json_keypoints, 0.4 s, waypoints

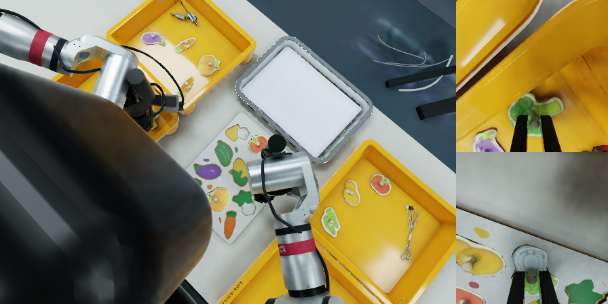R 322 -93 24, 5 3 -100, -94 -35 -6, 10. L 221 275 25, 0 0 -100, -64 -77 1, 10. Camera 175 -91 855, 16 15 -98, 69 -72 0
{"right": {"points": [315.8, -97.1, 143.9, 336.2, -88.1, 25.0, 308.5, -98.4, 23.2]}, "left": {"points": [221.0, 276.0, 145.0, 211.2, 264.1, 25.1, 230.1, 286.8, 24.9]}}

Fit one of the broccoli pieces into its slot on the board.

{"right": {"points": [322.7, -93.3, 142.4, 332.2, -89.7, 22.4, 313.4, -96.6, 22.4]}, "left": {"points": [220.9, 276.4, 159.2, 214.1, 268.2, 39.3, 226.9, 283.6, 39.2]}}
